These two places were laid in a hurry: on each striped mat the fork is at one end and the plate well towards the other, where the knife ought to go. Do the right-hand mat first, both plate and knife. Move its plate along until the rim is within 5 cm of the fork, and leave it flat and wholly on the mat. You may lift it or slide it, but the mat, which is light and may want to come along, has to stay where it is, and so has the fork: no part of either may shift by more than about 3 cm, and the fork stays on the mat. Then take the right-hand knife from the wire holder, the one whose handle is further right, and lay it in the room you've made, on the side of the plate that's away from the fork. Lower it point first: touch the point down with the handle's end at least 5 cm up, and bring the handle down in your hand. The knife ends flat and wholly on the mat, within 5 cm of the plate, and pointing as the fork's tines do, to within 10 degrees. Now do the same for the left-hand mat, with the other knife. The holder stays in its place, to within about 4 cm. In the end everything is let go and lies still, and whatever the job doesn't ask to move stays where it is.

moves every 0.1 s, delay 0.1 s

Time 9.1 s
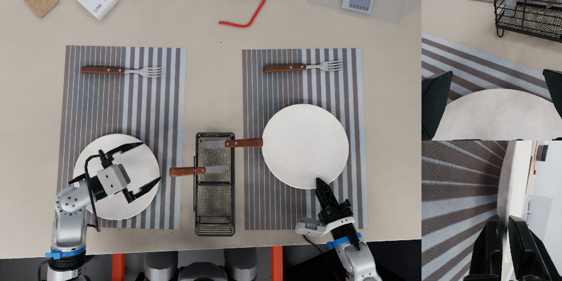C586 R563669239473543586487410541007e567648155 L468662247580540544544510411082e432646182

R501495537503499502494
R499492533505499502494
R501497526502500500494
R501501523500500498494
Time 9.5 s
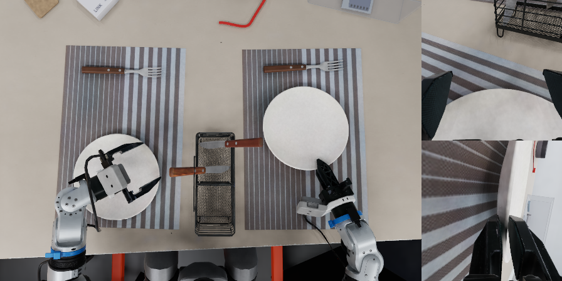C586 R564671249472543586489410541007e569649165 L468662247580540544544510411082e432646182

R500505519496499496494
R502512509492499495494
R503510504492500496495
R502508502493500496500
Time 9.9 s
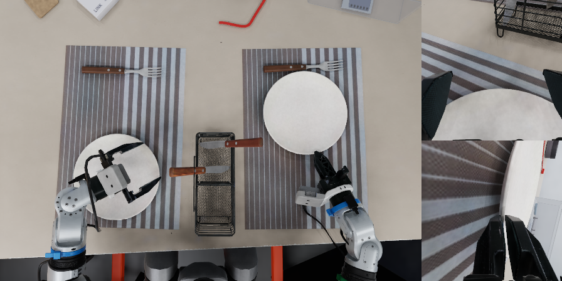C586 R564673253473548583486412546004e570649170 L468662247580540544544510411082e432646182

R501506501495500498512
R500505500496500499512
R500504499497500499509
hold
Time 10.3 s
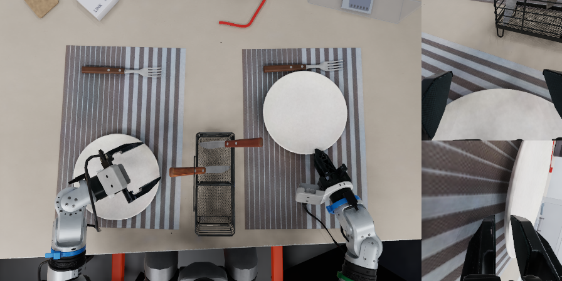C586 R564675254474552582485414550015e570649171 L468662247580540544544510411082e432646182

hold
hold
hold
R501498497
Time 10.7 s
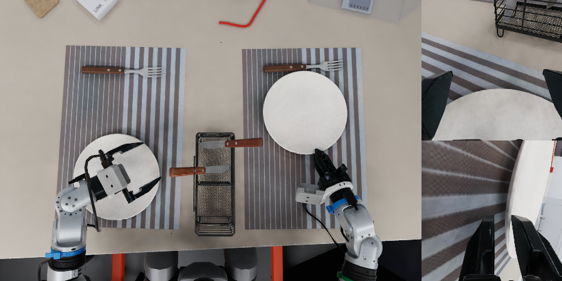C586 R564675254475552581485415550015e570649171 L468662247580540544544510411082e432646182

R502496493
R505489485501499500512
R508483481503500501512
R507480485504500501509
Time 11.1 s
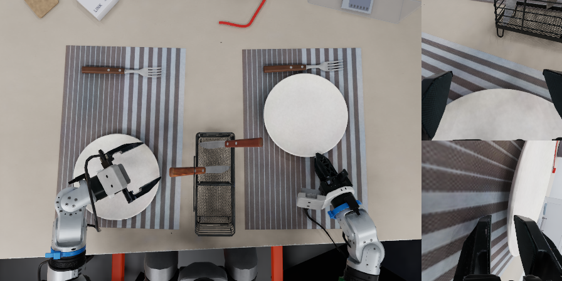C586 R565674250474554580484416552023e571648168 L468662247580540544544510411082e432646182

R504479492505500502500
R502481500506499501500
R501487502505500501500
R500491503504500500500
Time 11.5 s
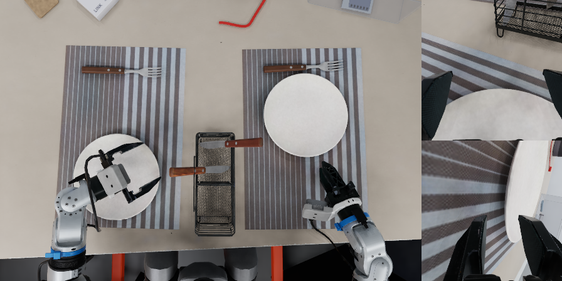C586 R566671245474553581485415551029e571646163 L468662247580540544544510411082e432646182

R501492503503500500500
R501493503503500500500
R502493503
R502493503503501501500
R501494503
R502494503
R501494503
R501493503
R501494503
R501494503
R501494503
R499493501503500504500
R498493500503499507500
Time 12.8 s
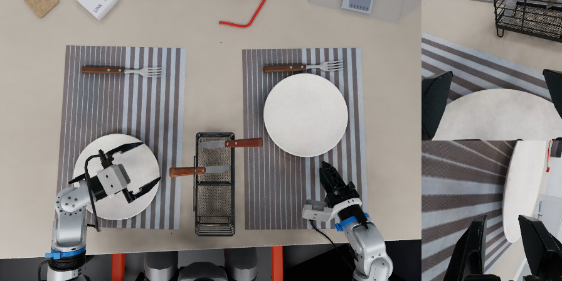C586 R566670246474552581485415550029e571646163 L468662247580540544544510411082e432646182

R495493496502498514500
R492493494501498519500
R490492493501498523500
R489490494501498524500
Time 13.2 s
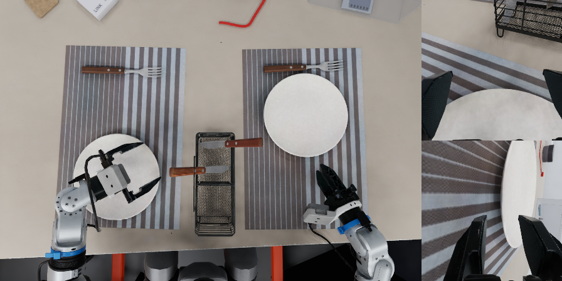C586 R563669244462545581501413549029e571646163 L468662247580540544544510411082e432646182

R488491494501498524506
R487491494500498524506
R487491494499498524505
R487490495498498524500
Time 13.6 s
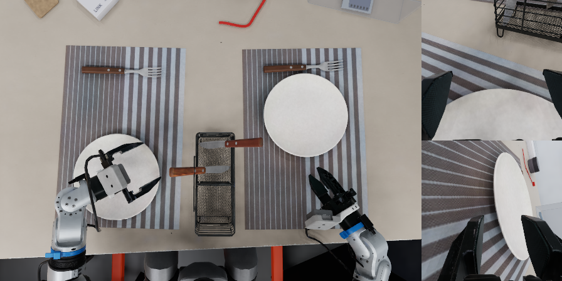C586 R560667242451534580521415549034e570647162 L468662247580540544544510411082e432646182

R486489496498498524500
R486488497498499524500
R486487499498499524500
R486487500497500524500
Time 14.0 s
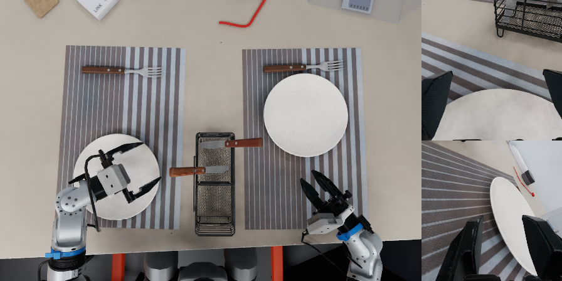C586 R555664240442522579543426552036e569648162 L468662247580540544544510411082e432646182

R485487500497499524505
R485486500497499524505
R485486501496499524500
R484485502496500523500
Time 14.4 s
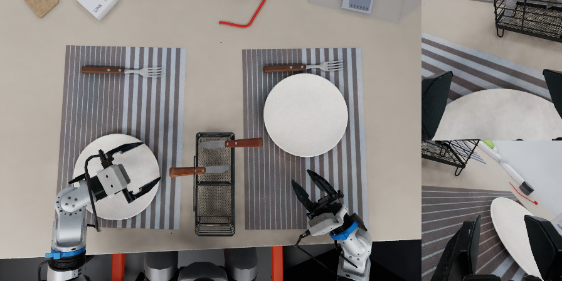C586 R550661240437507578561443555040e567650162 L468662247580540544544510411082e432646182

R484485503496500523500
R483485503495500523500
R483485504495500524500
R482484504495500524500
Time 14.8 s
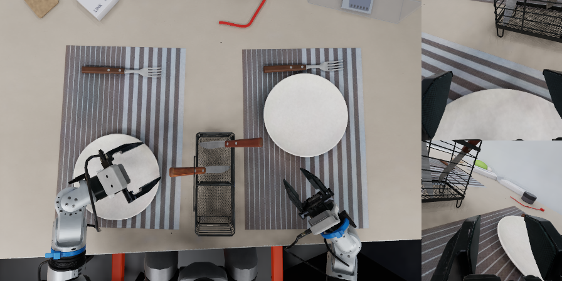C586 R544656241437494578574464557040e565652161 L468662247580540544544510411082e432646182

R482484505495500524500
R482484505495500523500
R481484506494500523500
R480483506494500523500
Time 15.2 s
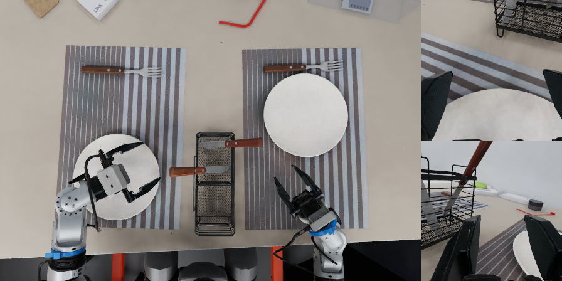C586 R538651243442481579581489557040e561655161 L468662247580540544544510411082e432646182

R479483507494499523500
R479484507494499523500
R479484507494499522500
R479484507494499522500
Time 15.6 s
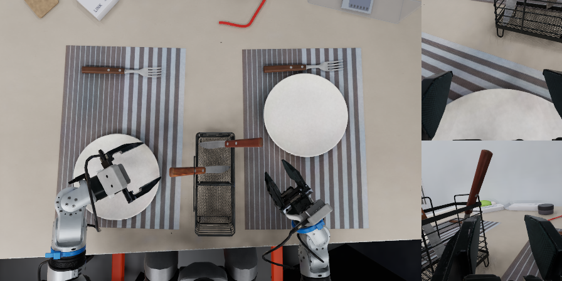C586 R532646246449471581581516556040e557658162 L468662247580540544544510411082e432646182

R478484507494499522500
R477485507493499522500
R480487505495499517500
R484490503496499513500
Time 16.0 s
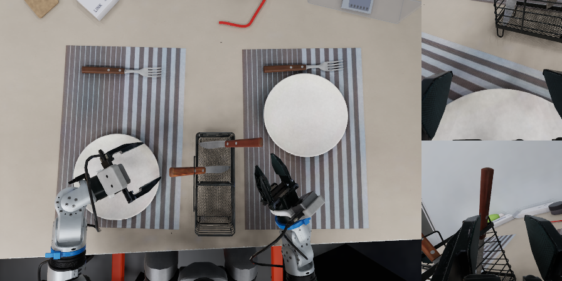C586 R527641249459465584574540553040e552660164 L468662247580540544544510411082e432646182

R490493501498499507500
R493495500500499503500
R495496499
R495497499
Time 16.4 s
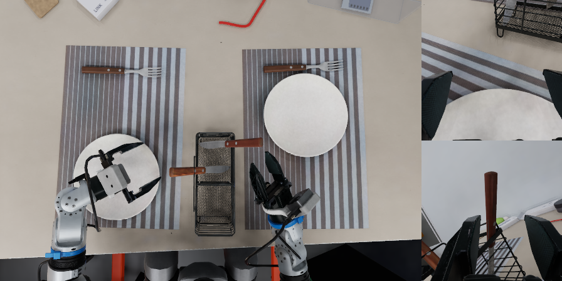C586 R525640250462464585571548552040e549661165 L468662247580540544544510411082e432646182

R495497499
R496497499
R496497499
R496497499
R496497499
R496497499
R496497500
R498498500
hold
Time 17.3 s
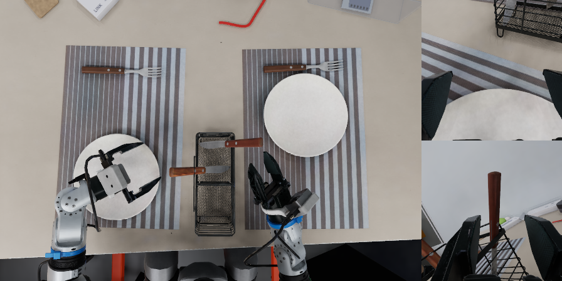C586 R524640250461463585570548553040e549661165 L468662247580540544544510411082e432646182

hold
hold
R497498502
R496497505
R492494511
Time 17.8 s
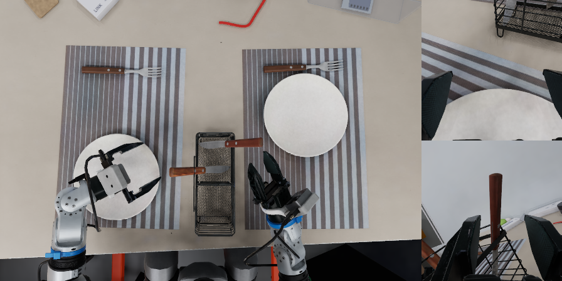C586 R523639250461462584570548553040e549661166 L468662247580540544544510411082e432646182

R489493515
R488493518499499499493
R488494518499499499493
R491497515499500499494
